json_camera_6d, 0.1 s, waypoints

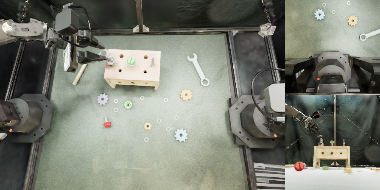R 308 41 374, -16 24 96, 2 -97 24, 58. L -130 -138 480, 81 4 58, -12 -96 24, 30. Camera 645, -5 -25 -97
{"right": {"position": [0.308, 0.041, 0.374], "rotation": [-0.988, -0.056, -0.147, 0.019, -0.970, 0.242], "gripper": 0.058}, "left": {"position": [-0.130, -0.138, 0.480], "rotation": [-0.574, 0.260, 0.777, -0.118, -0.965, 0.236], "gripper": 0.030}}

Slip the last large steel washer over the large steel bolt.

{"right": {"position": [0.308, 0.041, 0.374], "rotation": [-0.988, -0.054, -0.143, 0.017, -0.970, 0.243], "gripper": 0.057}, "left": {"position": [-0.128, -0.136, 0.481], "rotation": [-0.580, 0.258, 0.773, -0.118, -0.965, 0.234], "gripper": 0.021}}
